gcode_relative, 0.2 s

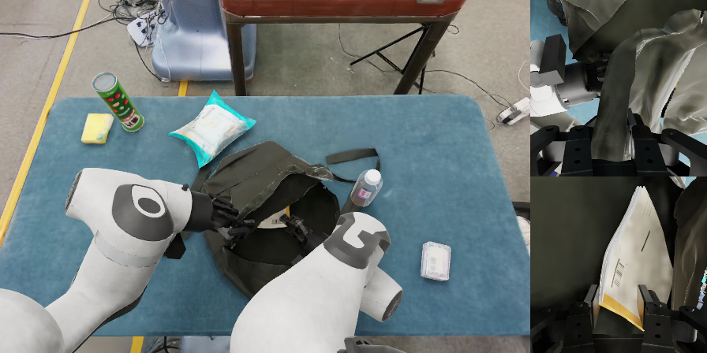R 425 -71 40, 64 53 -56, 43 36 83, 33. L 391 31 208, 3 -72 -69, 80 43 -42, 12. Camera 207 -12 867, 40 0 -92, -3 -100 -1

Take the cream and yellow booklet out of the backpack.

T1 G91 G1 X0.6 Y0.1 Z0.5 A0.3 B-0.6 C0.5 S33.1
T2 G91 G1 X0.0 Y0.0 Z0.0 A0.0 B0.0 C0.0 S0.3
